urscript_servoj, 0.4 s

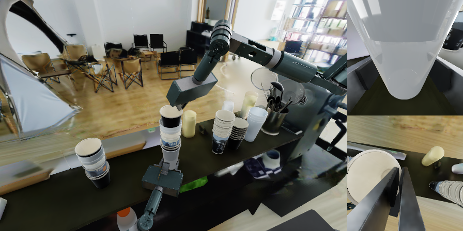R joints 9 57 15 -93 77 88 45, 597 -224 321, 49 13 -86, 26 -97 0, 5. L joints -103 -110 155 -51 105 32 -114, 585 -181 35, 81 -58 -7, -58 -81 0, 62. Torso joints 275. Base. Head -20 35. Camera 99 -19 654, 77 -28 -57, -33 -94 1
servoj([0.1580, 1.0011, 0.2574, -1.6218, 1.3414, 1.5282, 0.7769]) # right
rq_move(240) # right
servoj([-1.8020, -1.9207, 2.7020, -0.8822, 1.8247, 0.5506, -1.9851]) # left
rq_move(56) # left
set_torso([0.275])
set_base([0.000, 0.000, 0.0000])
set_head([-0.3507, 0.6152])

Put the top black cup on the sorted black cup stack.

servoj([0.2131, 1.0183, 0.2942, -1.5663, 1.3880, 1.5958, 0.7371]) # right
rq_move(252) # right
rq_move(65) # left
set_base([0.000, 0.000, -0.0004])
set_head([-0.3492, 0.6141])
